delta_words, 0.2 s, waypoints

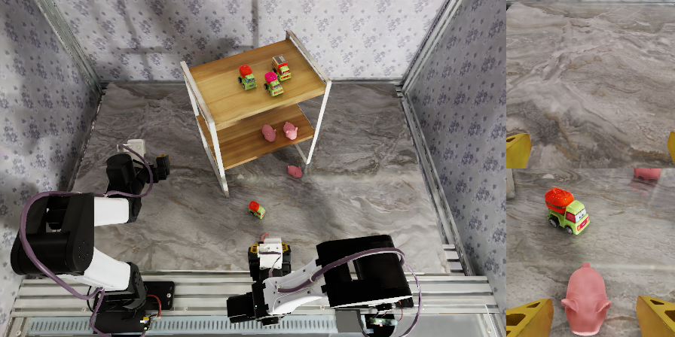R 39 821 230, -1 46 89, 100 -5 4, 54. L -328 783 490, -3 45 89, 100 -2 4, 93. Camera 852, 0 86 50, 100 1 0

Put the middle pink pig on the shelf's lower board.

R left 7 down 8 away 7 tipleft 2 open 1 L right 0
